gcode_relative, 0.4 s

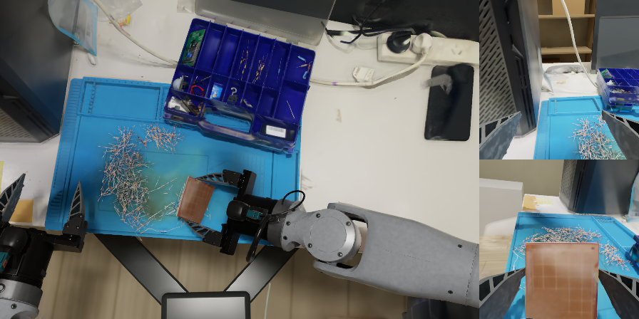R 282 12 53, 32 86 -39, 95 -30 13, 71. L 289 227 147, 96 -13 -25, -14 -99 -1, 83. Camera 137 -16 858, 26 -6 -96, -2 -100 6

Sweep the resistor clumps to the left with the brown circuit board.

T1 G91 G1 X17.1 Y50.5 Z-0.3 A0.1 B-0.5 C-0.9 S30.3
